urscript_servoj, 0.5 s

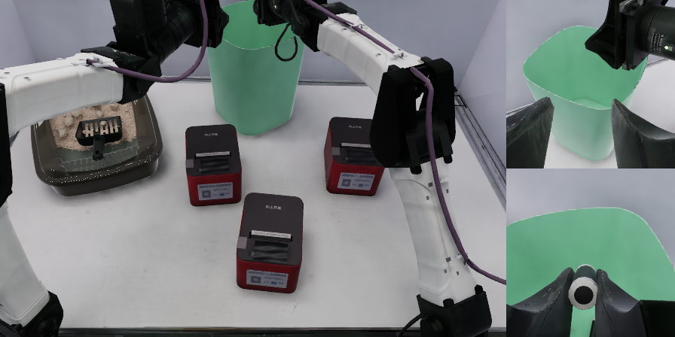R joints 24 134 130 -5 -1 0, 630 -33 291, 91 39 -16, 40 -92 0, 19. L joints -27 95 74 25 0 0, 483 63 344, 89 -45 7, -45 -89 0, 47. Camera -243 3 699, 69 -2 -72, -1 -100 2
servoj([0.4107, 2.3393, 2.2663, -0.0879, -0.0096, 0.0023]) # right
rq_move(201) # right
servoj([-0.4777, 1.6623, 1.2992, 0.4307, 0.0011, -0.0027]) # left
rq_move(124) # left

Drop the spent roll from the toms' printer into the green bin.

servoj([0.4096, 2.3362, 2.2639, -0.0443, -0.0114, 0.0086]) # right
rq_move(122) # right
rq_move(125) # left
